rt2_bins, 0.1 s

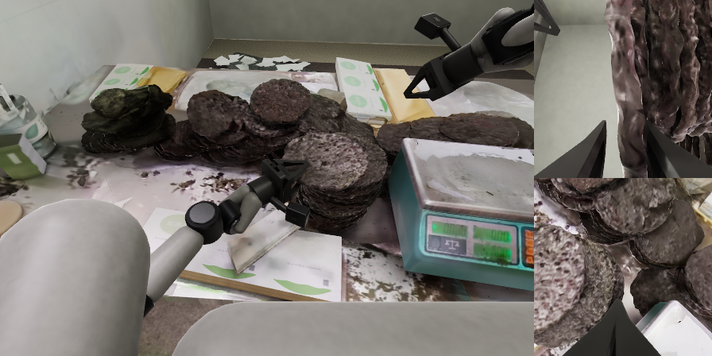R 574 -240 355, 52 37 -77, 58 -81 0, 0. L 486 -22 218, 58 -82 0, 1 0 -100, 29. Base. Camera 62 60 628, 70 0 -72, 0 -100 0

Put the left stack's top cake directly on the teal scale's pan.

0 128 128 128 128 128 128 255 128 128 128 127 128 128 187 128 128 128
